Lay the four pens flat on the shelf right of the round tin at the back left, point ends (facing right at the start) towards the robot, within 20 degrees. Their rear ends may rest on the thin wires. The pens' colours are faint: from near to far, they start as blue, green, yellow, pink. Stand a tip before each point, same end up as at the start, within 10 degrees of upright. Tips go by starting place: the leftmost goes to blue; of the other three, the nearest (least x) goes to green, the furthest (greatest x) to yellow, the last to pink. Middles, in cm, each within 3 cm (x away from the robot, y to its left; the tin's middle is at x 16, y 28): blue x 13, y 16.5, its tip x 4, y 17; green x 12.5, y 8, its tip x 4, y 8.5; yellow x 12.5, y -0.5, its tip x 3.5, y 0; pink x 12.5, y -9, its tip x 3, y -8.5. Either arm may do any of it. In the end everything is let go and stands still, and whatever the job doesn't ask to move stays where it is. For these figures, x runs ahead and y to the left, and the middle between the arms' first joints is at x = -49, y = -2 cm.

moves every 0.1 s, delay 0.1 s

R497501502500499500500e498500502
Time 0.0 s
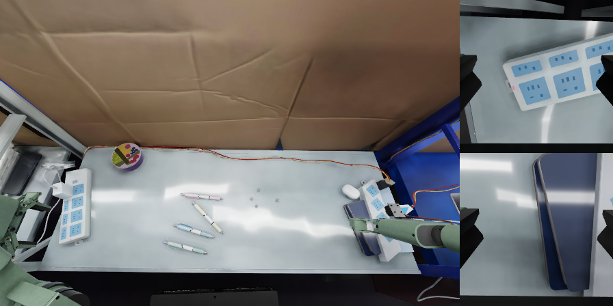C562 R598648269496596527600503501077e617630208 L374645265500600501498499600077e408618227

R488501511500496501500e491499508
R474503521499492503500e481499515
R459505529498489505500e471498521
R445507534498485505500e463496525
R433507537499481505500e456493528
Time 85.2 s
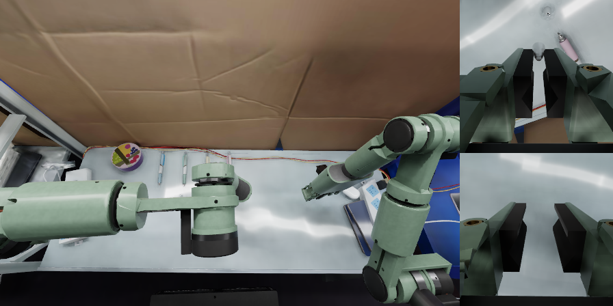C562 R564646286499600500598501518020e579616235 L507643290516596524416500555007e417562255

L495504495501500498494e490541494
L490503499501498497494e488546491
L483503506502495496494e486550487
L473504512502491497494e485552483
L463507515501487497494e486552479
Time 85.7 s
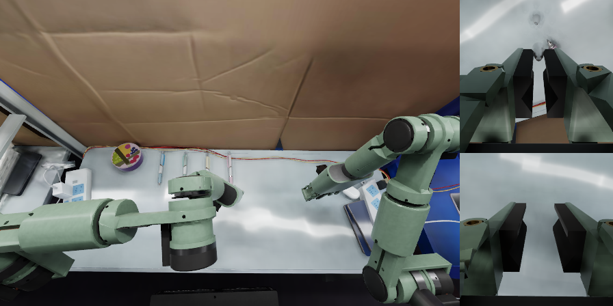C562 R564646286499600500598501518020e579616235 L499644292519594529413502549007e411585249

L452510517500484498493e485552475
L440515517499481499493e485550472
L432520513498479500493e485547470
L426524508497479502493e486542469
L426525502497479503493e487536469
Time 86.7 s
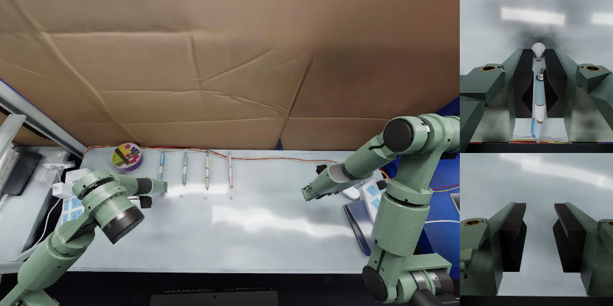C562 R564646286499600500598501518020e579616235 L441660296496596528400499491007e400620226

L497501499
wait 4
L500501500
L500502500
hold
L500502500e487497506
L500503500e485496508
L498503501
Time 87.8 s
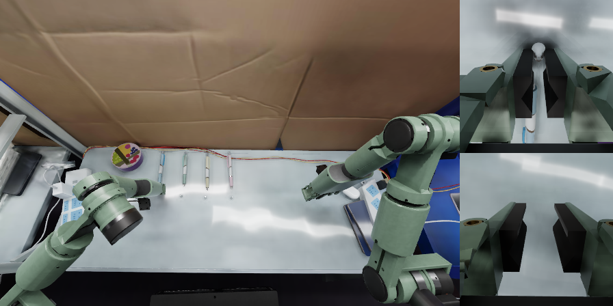C562 R564646286499600500598501518020e579616235 L440662295496596527400498491007e398620225

hold
hold
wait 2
L500500500500499500515
L500500500500500499515
L500500500500500500514
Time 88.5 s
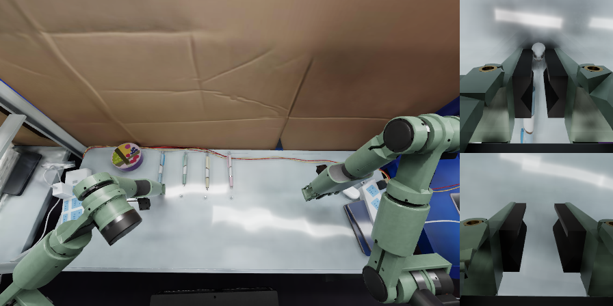C562 R564646286499600500598501518020e579616235 L440662296496596528400499490017e396620226

hold
hold
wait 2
L500492500
L500484500
L492473488
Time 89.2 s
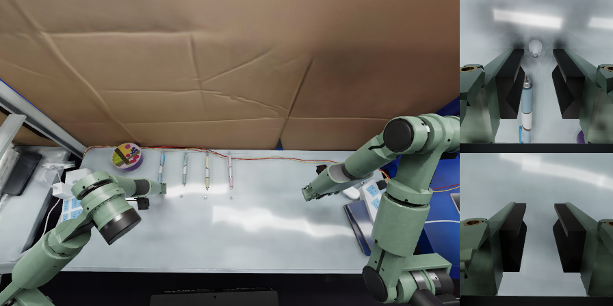C562 R564646286499600500598501518020e579616235 L439660296495596527400498490021e396619227

L485464476e487497506
L481462473e486496507
L480463473
L489479484
L498494497
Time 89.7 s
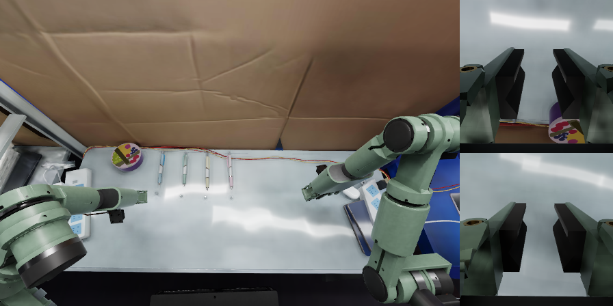C562 R564646286499600500598501518020e579616235 L432642283496596528400499491021e394617230

hold
hold
hold
hold
hold
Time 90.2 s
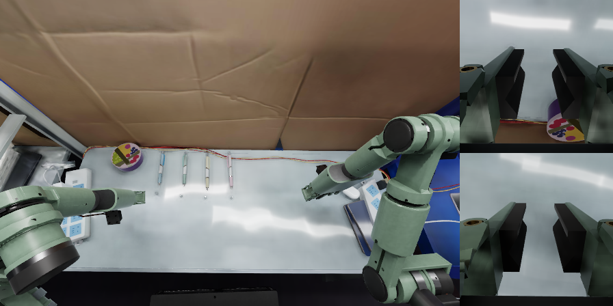C562 R564646286499600500598501518020e579616235 L432642283496596528400498491021e394617230

hold
hold
hold
hold
hold
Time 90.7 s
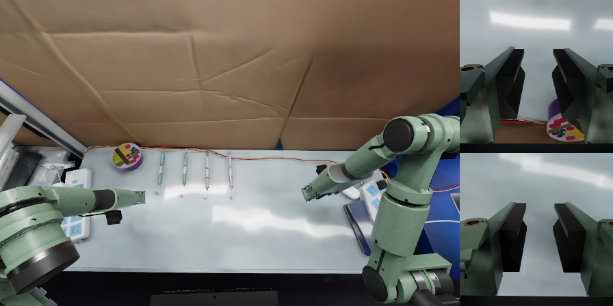C562 R564646286499600500598501518020e579616235 L432642284496596528400498491021e394617230

hold
hold
hold
hold
hold
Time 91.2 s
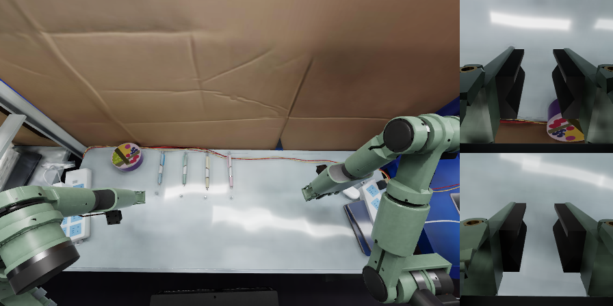C562 R564646286499600500598501518020e579616235 L432642284496596528400498491021e394617230

done
